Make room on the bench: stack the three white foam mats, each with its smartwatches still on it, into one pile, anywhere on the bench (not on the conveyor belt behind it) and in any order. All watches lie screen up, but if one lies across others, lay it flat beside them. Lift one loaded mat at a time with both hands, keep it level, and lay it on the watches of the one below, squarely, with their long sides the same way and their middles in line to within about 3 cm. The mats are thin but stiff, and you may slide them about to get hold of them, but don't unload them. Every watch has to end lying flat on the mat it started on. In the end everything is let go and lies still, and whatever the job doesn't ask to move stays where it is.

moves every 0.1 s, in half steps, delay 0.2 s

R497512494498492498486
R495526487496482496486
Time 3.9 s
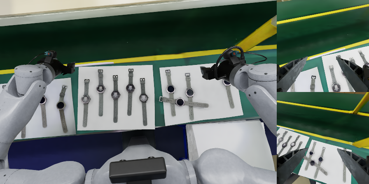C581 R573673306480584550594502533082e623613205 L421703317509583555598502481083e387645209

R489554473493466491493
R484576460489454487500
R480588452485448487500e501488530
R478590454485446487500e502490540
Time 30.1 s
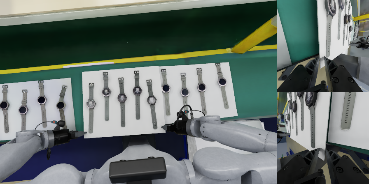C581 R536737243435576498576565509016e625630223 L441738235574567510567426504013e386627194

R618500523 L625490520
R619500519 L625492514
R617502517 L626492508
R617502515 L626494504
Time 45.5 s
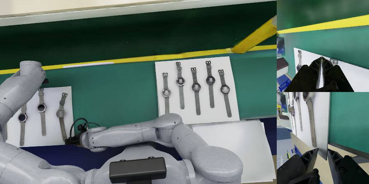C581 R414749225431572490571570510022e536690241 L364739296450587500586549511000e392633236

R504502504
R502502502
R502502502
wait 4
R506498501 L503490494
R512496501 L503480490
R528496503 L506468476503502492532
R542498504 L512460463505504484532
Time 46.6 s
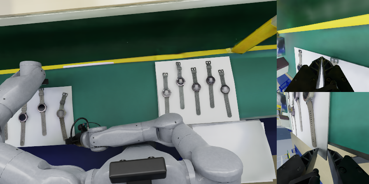C581 R415749225431572490571570510022e538690242 L364738295450587499586550511000e391632233

R562502508 L512468441513504471522
R575504509 L513480429518504460505
R588506508 L508488412516502455500
R594506509 L510488413516504453500
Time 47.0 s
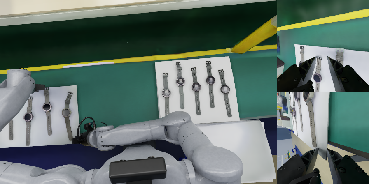C581 R425748226430571490570570510021e547691244 L367732286465594506594534509031e387629217

R596508509500500496490 L511490409516502453500
R594508509 L509492406514502453500
R594506507501500494490 L509494400509502453500
R594506507501500490490 L506498394503500452500
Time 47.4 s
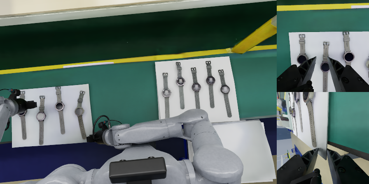C581 R442748228431571490571570510020e563689246 L372731267502598518600497506032e386629192

R594506507501500490490 L508502390494498453500
R594506507501500492490 L509506384486500454500
R592506507501500492490 L510510390484502458500
R590504507501500492490 L510514398483502462500
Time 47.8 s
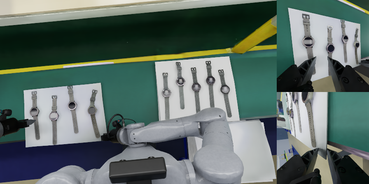C581 R460748230434575491574566510020e579685247 L376730246538590519592460505032e388627184

R578504505501500494490 L508526418485500472500
R570504505501500494490 L500538432488500481500
R556504503 L500542454493502489500
R544504502500500496490e534482485 L496548461492504499500
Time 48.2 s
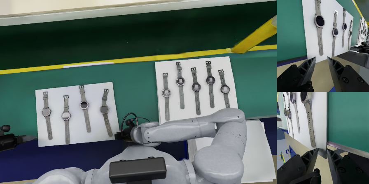C581 R476748232437577492577563511020e592678246 L379733229561578512578438509032e386628192

R530502499e521490486 L498536478494504499500
R518502496 L498526482
R509502495 L499514490
R502500496 L501506492
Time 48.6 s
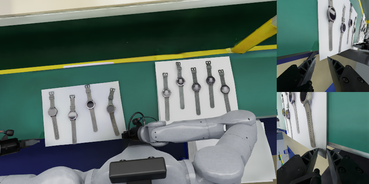C581 R484748233439579492578562511020e598674244 L378740223563577509576436510032e385632203

R501500494
R501500494
R501500494
R501500494
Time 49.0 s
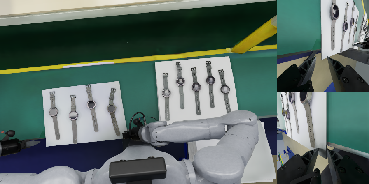C581 R485749233439579492578562511020e599674244 L378741222563577508576436510032e385633206

R498500496
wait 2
R498500498500498498490 L506506501502498496500
R500500498 L512512503503498492500
R498500498500496500490 L520522496499500490500
L528530497499498488500
R500502502500496500490 L527528493497500492500
L523526490496502496500
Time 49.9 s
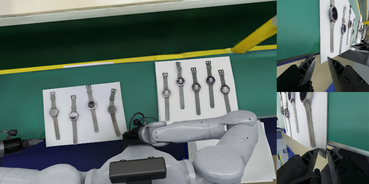C581 R485749232440579491578561512020e598674244 L381744224568573512572431510032e386637210

L516516502
L514512501
L508506503500500500468
L506502503500500500468
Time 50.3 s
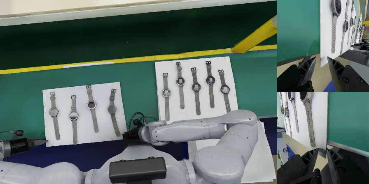C581 R485749232440579490578561513020e598674244 L385748223570571510570429511032e387642213

L502500502500500500482
L502500504500500498488
L502500502500500498488
L502500502500500500488
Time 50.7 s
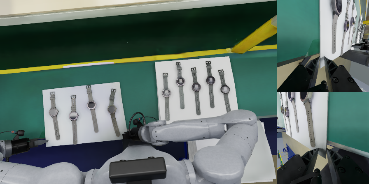C581 R485749232440579490578561513020e598674244 L386749223570571510570429511013e387642213

hold
hold
hold
hold
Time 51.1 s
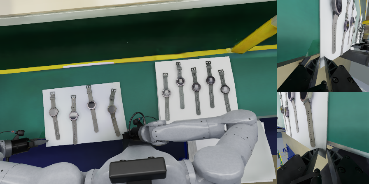C581 R485749232440579490578561513020e598674244 L386749223570571510570429511012e387642213

R498496502 L502496502
R498492502 L502492504
R498480504 L501480506502500500490
R495468506502498502490 L501470506
R493462511 L501464512504498498490
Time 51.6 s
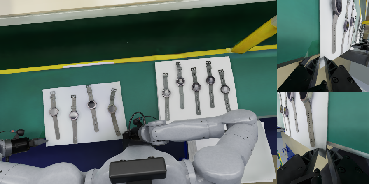C581 R485749232441580490579560513020e598673245 L386748224570571510570430510012e387641213

R493460513504500502490 L503464514
R493464511 L503470514
R493468509 L503474514504500500490
R493476507 L503482510
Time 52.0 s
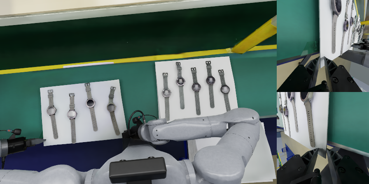C581 R485743234441580491579560515020e599672246 L386742225570571510570430510012e385635208

R493482505 L503488508
R494488501 L506494505
R494490499 L506496503
R494490499 L504498500
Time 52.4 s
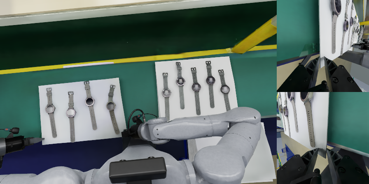C581 R485740235441580491579560515020e600671246 L386739227569571511571430509012e385632204

R494490499 L504498500
R494490497 L504498500
R494492497 L504498498
R494492497 L504498498
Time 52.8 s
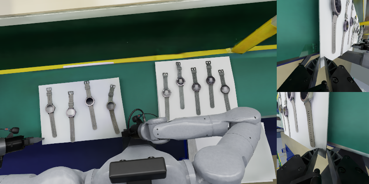C581 R485740236441580491579560515020e600671246 L386739227569571511571430509012e385632203

R494492497 L504498498
R494492497 L504498498
R494494499 L504498500
R494494499 L504498500
R494494499 L504498500
R494494499 L504498500
R494494499 L504498500
R494494499 L504498498
R494494499 L504498498
R502492502 L512496503
R508490505 L518494506
R525484516 L535490517
R538480524 L548484525
R557476534 L567476538504498496490
R573474539 L582474544506498497490
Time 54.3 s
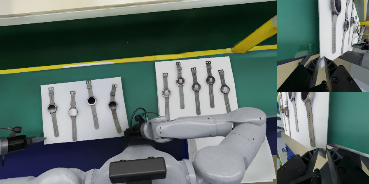C581 R489738237441580491579560515020e604667245 L390738228569572510571431510012e385630198

R591476539 L600474544506500497490
R601478538 L610474543
R609482532 L619478535
R612486527 L622482530503502494490
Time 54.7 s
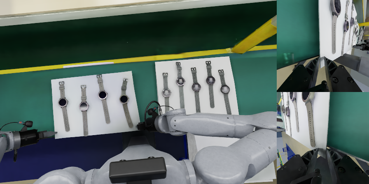C581 R505734244440579491578561515020e615653240 L406734235568572512572431510012e387628188

R613494517 L622488522501504494490e500494500
R615498515500504500490 L625490520500504496490e497494512
R617500511 L627492514500504496490
R615500511500506498490 L627492512501504494490
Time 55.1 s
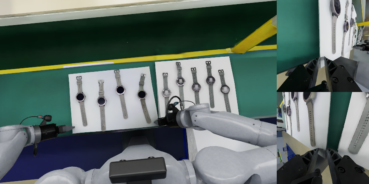C581 R527732249439579491577561516019e623635228 L428733242568572512572431510012e388627185

R615500511 L626494510501504494490
R616502509 L626494510500506496490
R616502509 L626494508498506496490
R615502511 L626492508498506496490
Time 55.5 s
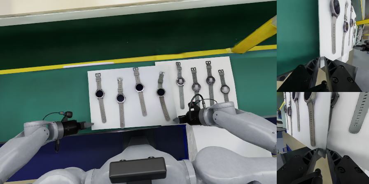C581 R551732252439579493578561515019e625623219 L451733246568572512572431508012e387628191

R613502511498504498490 L624494508500504496490
R614502509 L624494506500506496490
R614502509 L624494502498506496490
R611502511500504500490 L624494504498506496490e526548603
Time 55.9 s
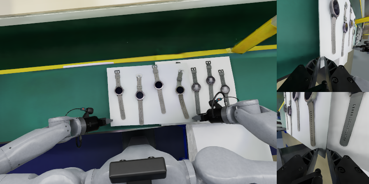C581 R574732254439579493578561514019e625618215 L475733250568572512572431508012e386632208

R611502511 L624494506498506496490e537558598
R611504513 L624496506498506496490
R607504514500504498490 L620496507500506498490
R603506514 L618496509502506498490
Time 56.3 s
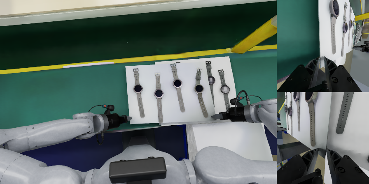C581 R598732256439579494578561513019e625619216 L498733252569571511571430508012e392641230

R595506511 L608496508500506498490
R585506512 L598496507e564552550
R567510512 L580500508e553548533
R555514509 L570504507
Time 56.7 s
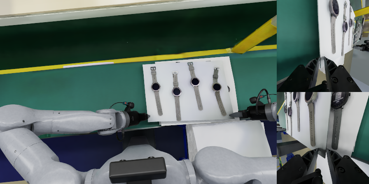C581 R620732258440580495579560512019e625625220 L520733255569572509571430506012e404651247

R540526506 L554518505
R530538505 L542528504
R514542503 L526532502
R502540502 L516530504
